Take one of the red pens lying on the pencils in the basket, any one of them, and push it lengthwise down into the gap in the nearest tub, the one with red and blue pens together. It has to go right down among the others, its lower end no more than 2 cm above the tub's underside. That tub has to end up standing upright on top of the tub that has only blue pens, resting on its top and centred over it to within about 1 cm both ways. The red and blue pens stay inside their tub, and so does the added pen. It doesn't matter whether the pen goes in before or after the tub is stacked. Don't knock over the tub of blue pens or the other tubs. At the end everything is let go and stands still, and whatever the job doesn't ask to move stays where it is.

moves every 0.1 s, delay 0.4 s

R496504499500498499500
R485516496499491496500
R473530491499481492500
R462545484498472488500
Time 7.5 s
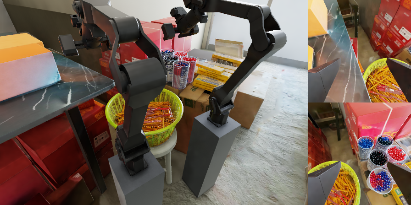C536 R521554455457564564583500555086 L438554403459564565585502552086

R455555476498466487500
R453563466499461487500
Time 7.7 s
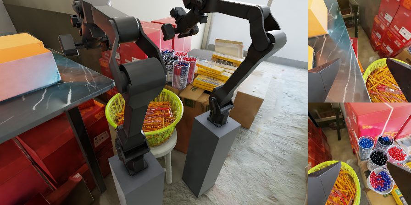C536 R519556455456565562581499559085 L438554403459564565585502552086

R456566457499458488500
R463565450499457490500
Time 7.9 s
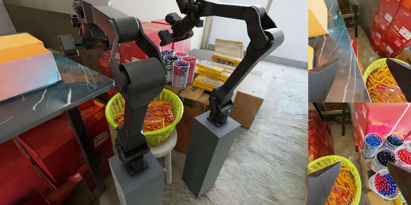C536 R512565452451570552568494573085 L438554403459564565585502552086

R471562446500459492500
R479555447500462494500
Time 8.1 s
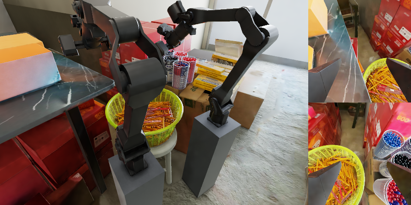C536 R502577445445575537546490588085 L438554403459564565585502552086

R488545452500468496500
R493532462500475498500
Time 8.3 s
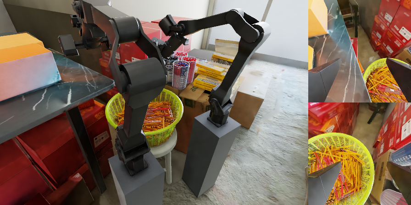C536 R495590435442579519517489598086 L438554403459564565585502552086

R497519476499486499500
R499507491500495500500
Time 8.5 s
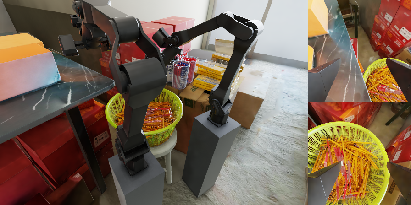C536 R490602424442582503489489599086 L438554403459564565585502552086

R500502498
hold
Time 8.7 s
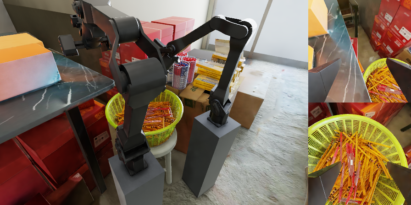C536 R489609416444583492471489595086 L438554403459564565585502552086

hold
hold
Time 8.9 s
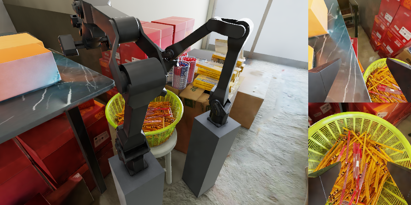C536 R489611414445583489466490594086 L438554403459564565585502552086

R500504498
R497514491499500500500
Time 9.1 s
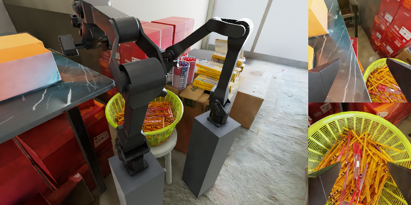C536 R489611414445583489467490594086 L438554403459564565585502552086

R495526484499501501500
R497535478
R500535476498501501500
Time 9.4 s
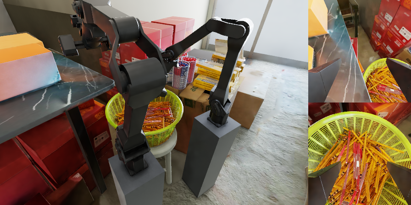C536 R489611414445583489466489594086 L438554403459564565585502552086

R501528478
R502517486
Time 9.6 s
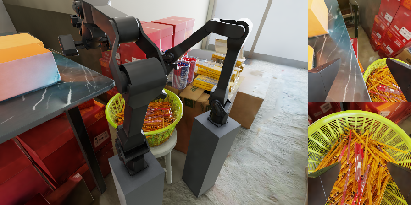C536 R488616411444582489467490594086 L438554403459564565585502552086

R501508494
R501502499
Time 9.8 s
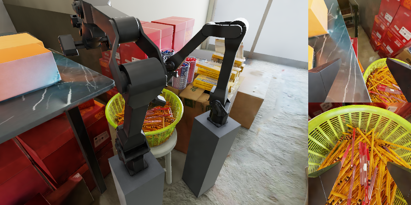C536 R488623406444582489467490594086 L438554403459565565585502552086

hold
hold
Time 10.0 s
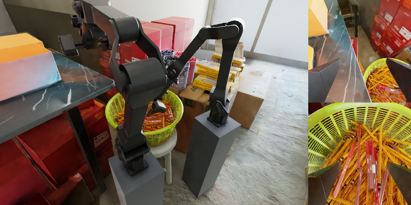C536 R489627402443582488468491594086 L438554403459565565585502552086

hold
hold
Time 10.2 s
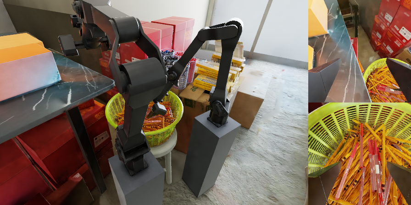C536 R489627402443582489468491594086 L438554403459565565585502552086

R499502499499500501460
R499504500499501500460
R499504500499501500460
R500505499500500500469
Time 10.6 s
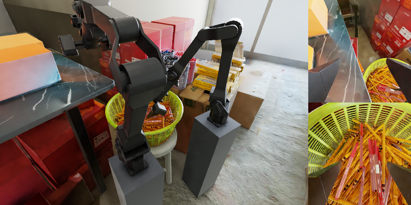C536 R489627402444582489468491594086 L438554403459565565585502552086

R500505500500500501491
R500505499
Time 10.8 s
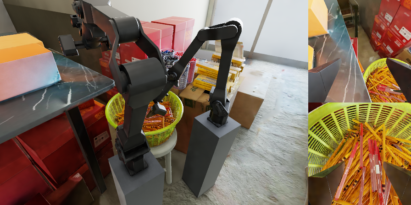C536 R489628402443581488468491594050 L438554403459565565585502552086

R499504499
R500504500
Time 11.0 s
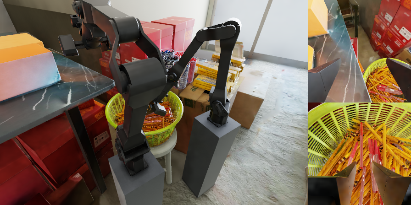C536 R489629402443581488469492595023 L438554403459565565585502552086

R499505500
R499504500
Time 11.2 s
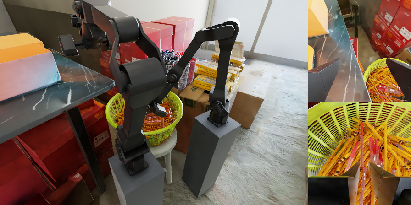C536 R489630402442581488469491595020 L438554403459565565585502552086

R499504499
R500505499
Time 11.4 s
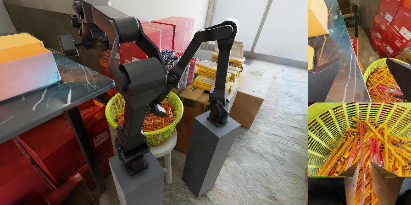C536 R489631402442581488469491595020 L438554403459565565585502552086

R500505500499501500500
R500504500
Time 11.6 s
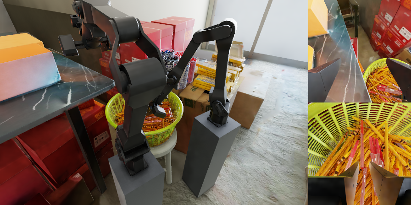C536 R488632402442581488469491595020 L438554403459565565585502552086

R499504500
R499504500
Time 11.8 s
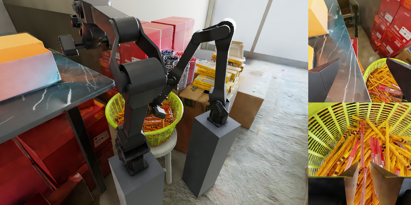C536 R488632402442581488468492595020 L438554403459565565585502552086

R499505499
R499504500
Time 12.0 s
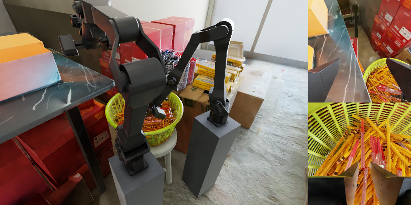C536 R488633402442581488470492595020 L438554403459565565585502552086

R500505500
R500505499
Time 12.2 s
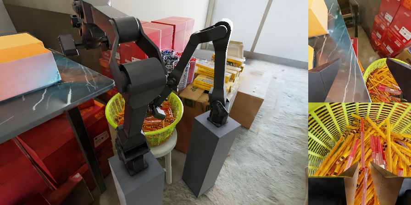C536 R488634402442581488470492595020 L438554403459565565585502552086

R499504500
R499505500
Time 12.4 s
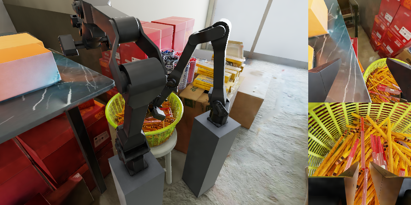C536 R488635401442581488469492595020 L438554403459565565585502552086

R499504500
hold
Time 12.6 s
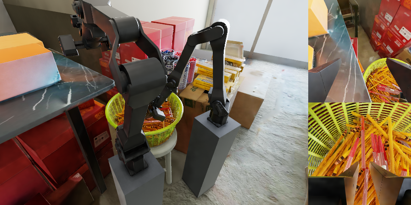C536 R488636402442581488470492595020 L438554403459565565585502552086

hold
hold
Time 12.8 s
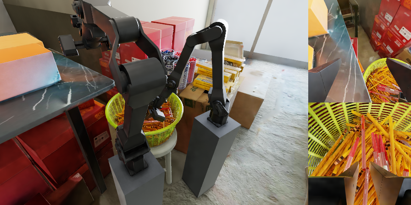C536 R488637401442581488469492595020 L438554403459565565585502552086

hold
hold
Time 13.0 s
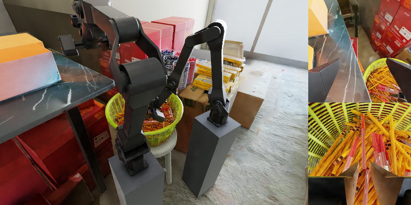C536 R488637402442581488470492595020 L438554403459565565585502552086

hold
R500500500500500500495
R500500500500500500495
R500500500500500501492
R500500500500500500493
R500500500500500500495
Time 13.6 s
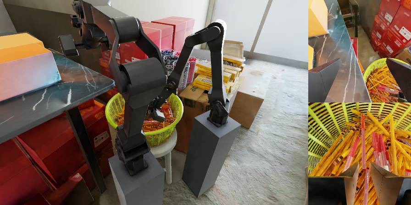C536 R488637402442581488470492595016 L438554403459565565585502552086

R499499500500500500495
R500500500500500500495
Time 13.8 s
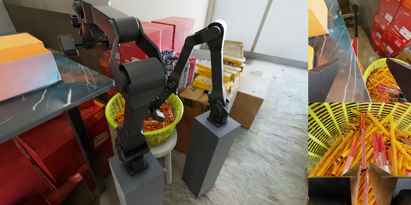C536 R488637402442581488470492595010 L438554403459565565585502552086

R500500500500499500495
R500500500500500500505
